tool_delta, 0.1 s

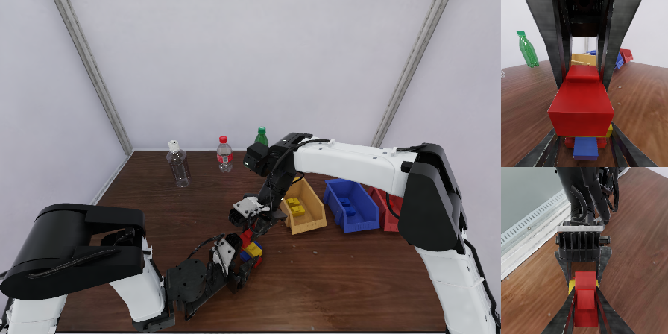R -1 462 298, -45 79 -42, -69 0 73, 25. L -6 525 288, 72 15 68, 69 0 -72, 58. Camera 575, 0 63 77, 100 0 0

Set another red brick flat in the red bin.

R497498501501499501475 L500500500500500500460
